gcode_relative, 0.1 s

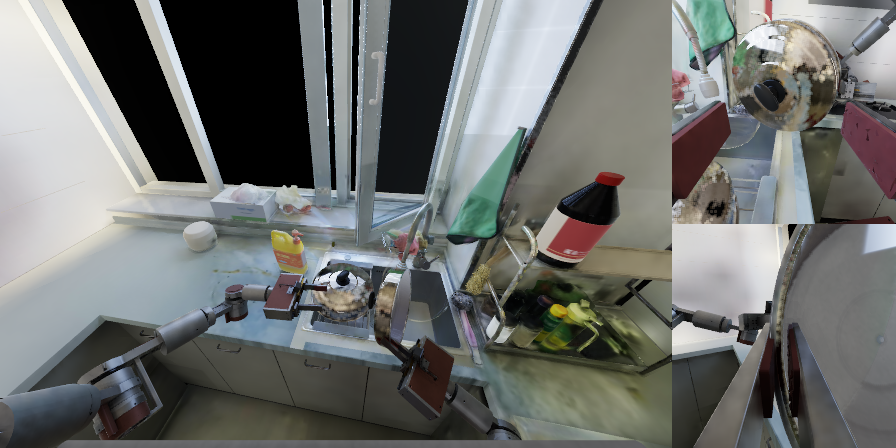R 352 -118 443, 58 78 24, 81 -58 -8, 6. L 486 66 448, -14 -99 5, -99 14 7, 70. Base. Camera 55 0 1034, 82 2 -58, 1 -100 -3

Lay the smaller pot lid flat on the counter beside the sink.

T1 G91 G1 X-2.6 Y0.5 Z2.4 A0.3 B-0.6 C1.1 S0.0
T2 G91 G1 X-1.2 Y-2.7 Z-1.2 A-0.6 B-0.4 C-0.8 S70.1
